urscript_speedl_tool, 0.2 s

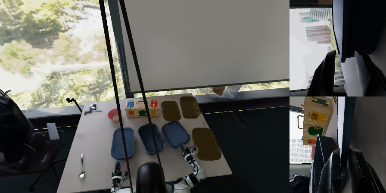R 245 938 385, -36 26 90, 31 94 -15, 8. L -206 938 273, -6 14 99, 1 99 -14, 24. Camera 1007, -2 72 70, 100 2 0

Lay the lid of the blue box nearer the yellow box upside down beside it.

speedl(in_tool([-0.003, 0.029, 0.002, -0.03, 0.00, 0.31]), a=5) # right
rq_move(255) # right
speedl(in_tool([0.000, 0.002, -0.001, 0.00, 0.00, 0.00]), a=5) # left
rq_move(181) # left
